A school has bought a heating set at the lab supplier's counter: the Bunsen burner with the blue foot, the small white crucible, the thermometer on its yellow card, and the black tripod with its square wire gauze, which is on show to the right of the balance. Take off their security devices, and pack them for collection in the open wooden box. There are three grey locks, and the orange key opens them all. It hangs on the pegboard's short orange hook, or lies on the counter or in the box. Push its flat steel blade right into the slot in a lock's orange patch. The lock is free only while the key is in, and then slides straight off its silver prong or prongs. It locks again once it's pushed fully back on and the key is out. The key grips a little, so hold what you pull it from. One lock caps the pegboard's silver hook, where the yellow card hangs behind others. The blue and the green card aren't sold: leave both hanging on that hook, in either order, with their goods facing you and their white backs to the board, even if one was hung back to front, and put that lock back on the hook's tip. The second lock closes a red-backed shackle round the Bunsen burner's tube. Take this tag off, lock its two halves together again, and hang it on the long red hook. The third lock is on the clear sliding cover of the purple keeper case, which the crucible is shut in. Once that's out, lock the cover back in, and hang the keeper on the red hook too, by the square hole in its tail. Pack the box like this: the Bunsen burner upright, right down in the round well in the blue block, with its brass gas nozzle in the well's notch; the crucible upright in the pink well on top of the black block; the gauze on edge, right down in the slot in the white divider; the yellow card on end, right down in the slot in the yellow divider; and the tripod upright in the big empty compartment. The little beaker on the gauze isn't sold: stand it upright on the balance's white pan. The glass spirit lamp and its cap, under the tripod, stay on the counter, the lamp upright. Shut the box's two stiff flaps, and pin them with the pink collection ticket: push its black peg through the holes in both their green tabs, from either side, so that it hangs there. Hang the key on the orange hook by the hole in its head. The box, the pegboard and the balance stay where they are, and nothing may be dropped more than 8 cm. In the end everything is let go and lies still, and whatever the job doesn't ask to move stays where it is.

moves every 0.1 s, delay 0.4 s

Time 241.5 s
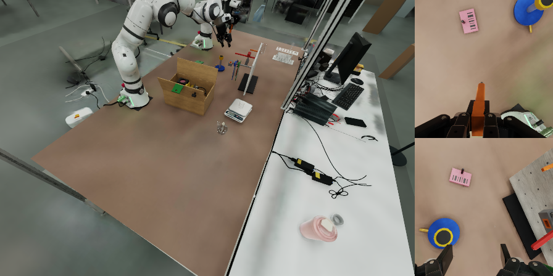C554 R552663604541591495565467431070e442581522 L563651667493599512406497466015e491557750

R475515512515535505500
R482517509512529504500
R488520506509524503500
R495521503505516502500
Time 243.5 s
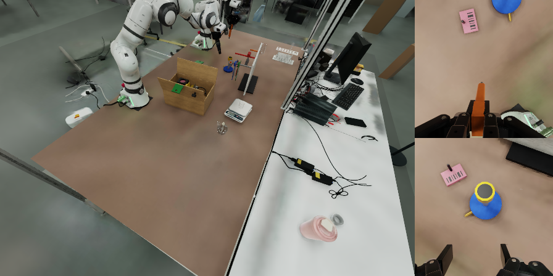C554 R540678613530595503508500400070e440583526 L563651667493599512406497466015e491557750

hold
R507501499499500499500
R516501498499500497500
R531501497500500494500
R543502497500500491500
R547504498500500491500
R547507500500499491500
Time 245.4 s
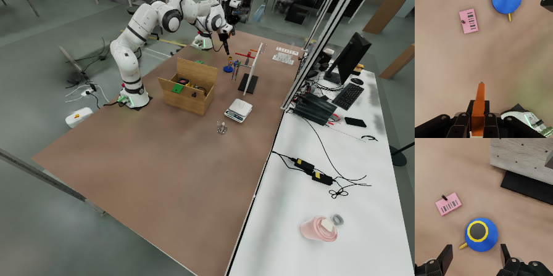C554 R558678610540592503506500400070e446591529 L563651667493599512406497466015e491557750

hold
hold
hold
hold
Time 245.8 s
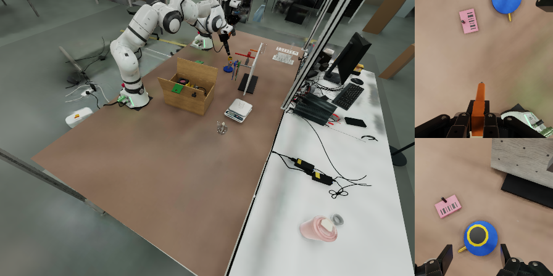C554 R560679611542591502507499400070e446593529 L563651667493599512406497466015e491557750

hold
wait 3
R499500498
R499500498
hold
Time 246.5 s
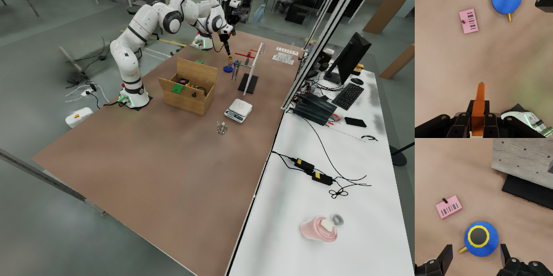C554 R560679611542591503508499400070e446593529 L563651667493599512406497466015e491557750

R498500499
R498500499
R498500499
R498500499
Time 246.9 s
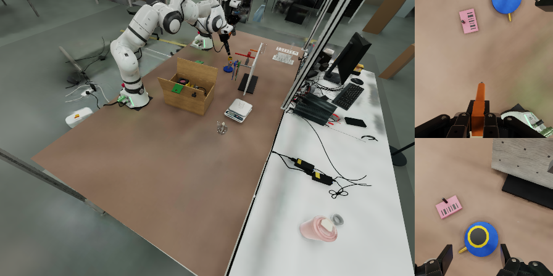C554 R560679611542591503508500400070e447593529 L563651667493599512406497466015e491557750

R498500499
R502508499500502500500
R505515500500503500500
R509522500500504500500
R513526501500504499500
R517526502501504499500
R520524504501504498500
R520521506501503497500
R519518506502503497500
R516511507502503497500
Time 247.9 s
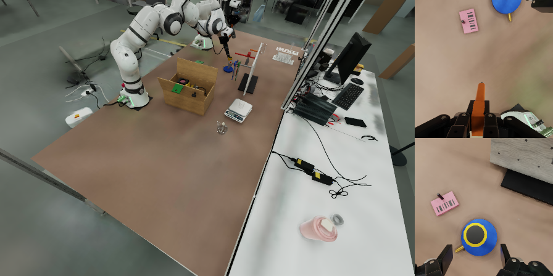C554 R560684610540592501507498400070e448596530 L563651667493599512406497466015e491557750

R513505507501502497500
R511501506501502497500
R510499506501502497500
R508499505501502497460
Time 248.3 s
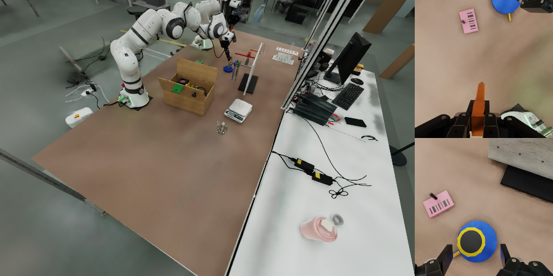C554 R563691610539592501506498400070e450601531 L563651667493599512406497466015e491557750

R508500505501502497460
R506501504500502498460
R505501504500502498460
R503501503500501499460
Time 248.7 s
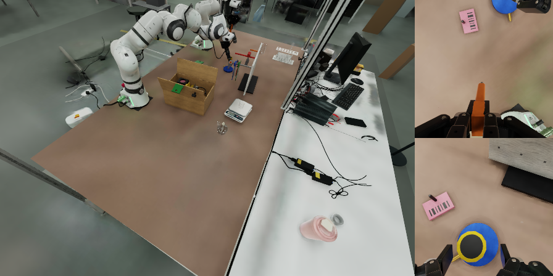C554 R564692610540592501506499400069e451603531 L563651667493599512406497466015e491557750

R501501500500501499460
R501501498500501500461
R500501498500500500461
R500501498
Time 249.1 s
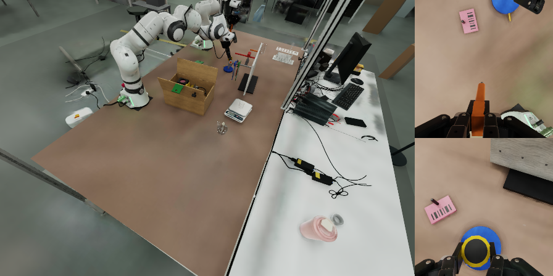C554 R565691611542591502505500400040e451605532 L563651667493599512406497466015e491557750

R500501498
R500501498
R500501498
R499490497
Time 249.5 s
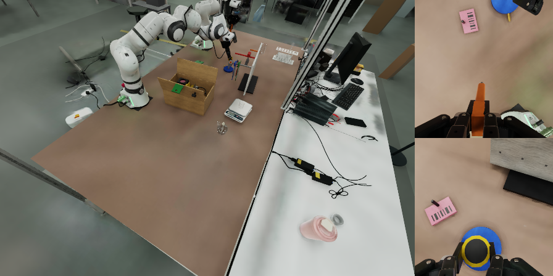C554 R566691612542591501504500400040e451605532 L563651667493599512406497466015e491557750

R499479497
R493463490499496502490
R486448484498492503490
R472429473496485505490
R457417462495480507490
R443411453494476509490
R433410447493474511490
R425415443493471511490
R421420441493469510490
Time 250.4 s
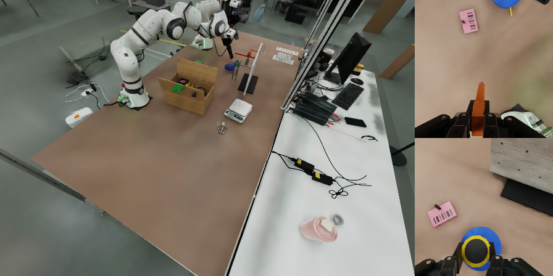C554 R567682608542591503510498401040e449599529 L563651667493599512406497466015e491557750

R418428438493467510490
R417433436494466509490
R416438435495465508490
R416442434496464507490
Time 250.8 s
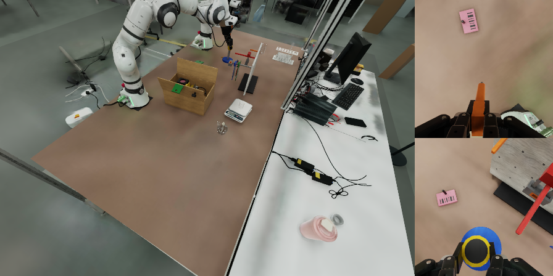C554 R557658596534594507533495406040e442578516 L563651667493599512406497466015e491557750

R415447433497463506490
R414450433498462505490
R414456433500461505490
R414460433501460504490
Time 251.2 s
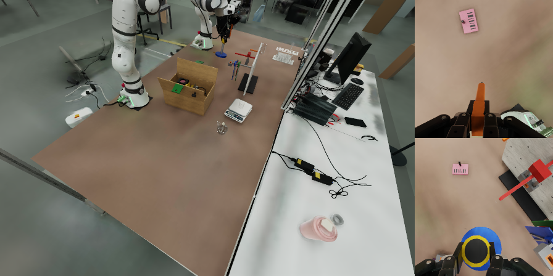C554 R540640579523597512561495421040e426561503 L563651667493599512406497466015e491557750

R415467433503459503490
R415472434506458502490
R415480436508458502490
R415486438510458502490
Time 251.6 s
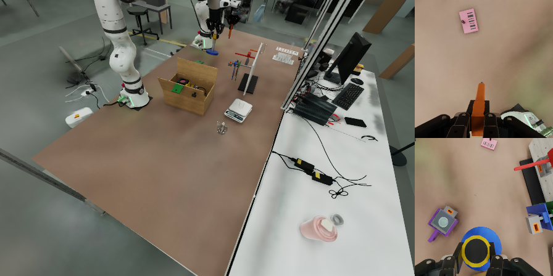C554 R521627559510598515586500448040e406552496 L563651667493599512406497466015e491557750

R416494441512458501490
R417501445514458500490
R419512449516459499490
R421520452517460499490e441513487
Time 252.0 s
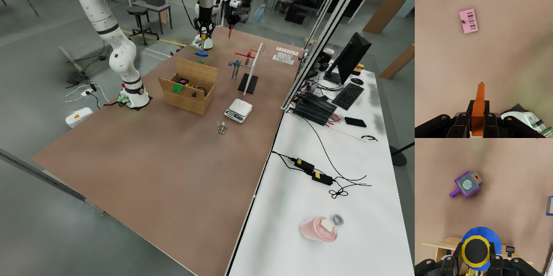C554 R501620536497598519599506485040e387550492 L563651667493599512406497466015e491557750

R427527457516463498490e448514489
R433532460515466497490
R445537469512472496490
R454540477510477496490
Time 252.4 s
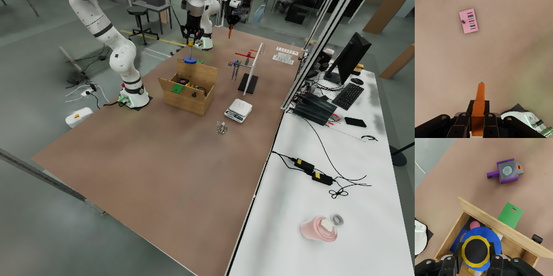C554 R481622514484596525597509524040e373551487 L563651667493599512406497466015e491557750

R468541489508484496490
R480541498506489495490
R488533503504493495490
R492524505503495495490
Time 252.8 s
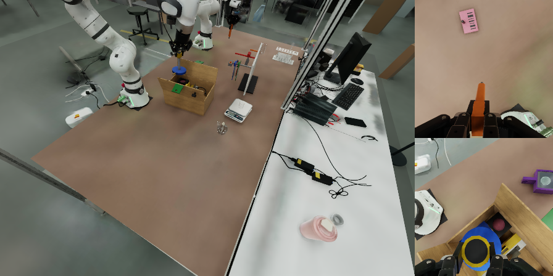C554 R464634500474592530585506553040e365553484 L563651667493599512406497466015e491557750

R495511505503496496490
R497502505503496496490
R498497505503497496490
R499495505503497496490
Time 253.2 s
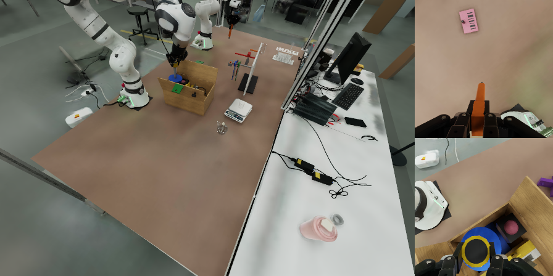C554 R458647497472591531580504560040e363553483 L563651667493599512406497466015e491557750

R499495505503497496490
R498495505503497496490
R498495505503498497490
R498495505502499497490
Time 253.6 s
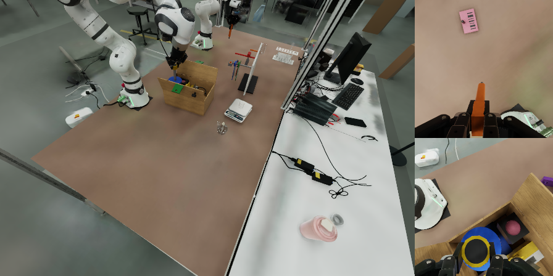C554 R458650497472591531580504561040e363553483 L563651667493599512406497466015e491557750

R498496505502500498490
R498497505
R499498504
R499500502
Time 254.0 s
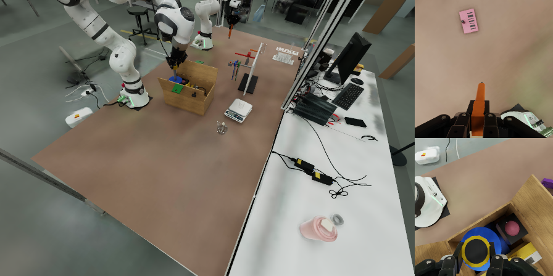C554 R458650497472591531578502563040e362554483 L563651667493599512406497466015e491557750

hold
hold
hold
hold
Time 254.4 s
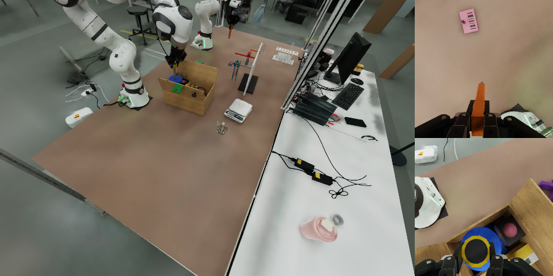C554 R457649498474591533578500563040e360554483 L563651667493599512406497466015e491557750

hold
R503505500
R505510500500501501490
R506520500
R505529499
R504537499
R502541499
R501542499
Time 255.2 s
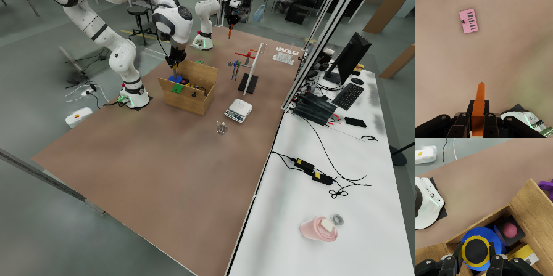C554 R457650498475591533578499562040e360554483 L563651667493599512406497466015e491557750

R501542499
R501542500
R501542500
R500541500
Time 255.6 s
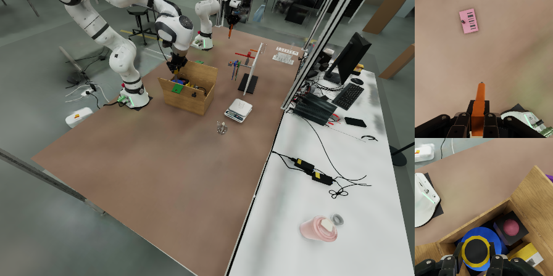C554 R458660498475591533579500562040e364553483 L563651667493599512406497466015e491557750

R500541500
R500534500
R500529501
R501518502
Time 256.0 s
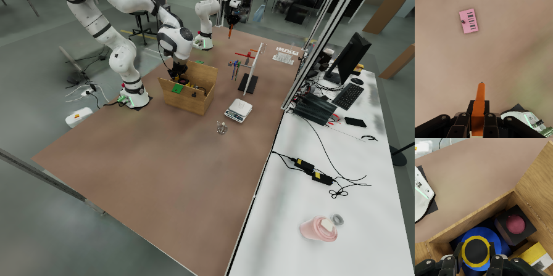C554 R458672498475591533579500561040e371551484 L563651667493599512406497466015e491557750

R501510502
R501504503
R501501503
R501501503
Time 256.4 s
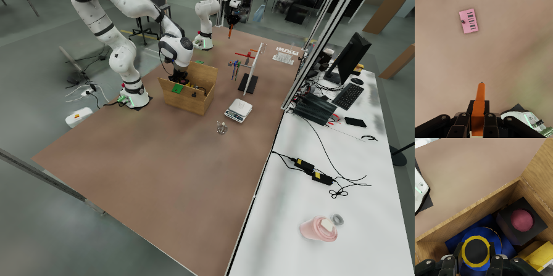C554 R458682497474591533579500561040e378550484 L563651667493599512406497466015e491557750

R501501503
hold
hold
hold
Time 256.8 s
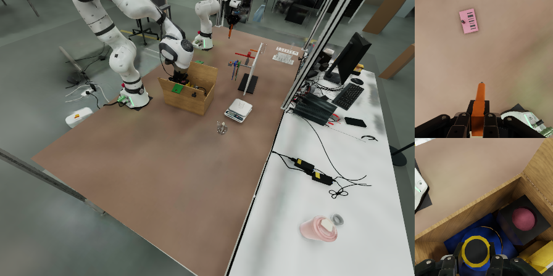C554 R458683497474591533579500561040e380550484 L563651667493599512406497466015e491557750

hold
hold
hold
hold
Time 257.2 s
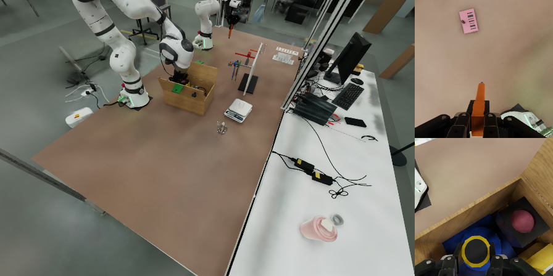C554 R458684498474591533579500562040e380550483 L563651667493599512406497466015e491557750

hold
R501501499500501500490
R500504499
R500506500
R500507500501502500490
R499508501
R498508501
R498510501
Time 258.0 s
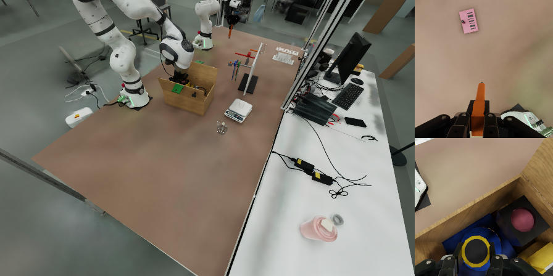C554 R459684498474591533579500562040e381550483 L563651667493599512406497466015e491557750

R497511501
R497513501
R497515501
R497515501
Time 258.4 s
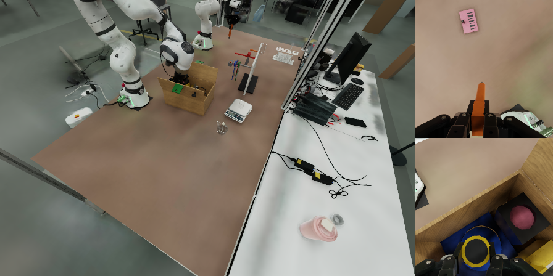C554 R459686498474590534580500560040e383550483 L563651667493599512406497466015e491557750

R497515500
R497515500
R497515500
R497515500
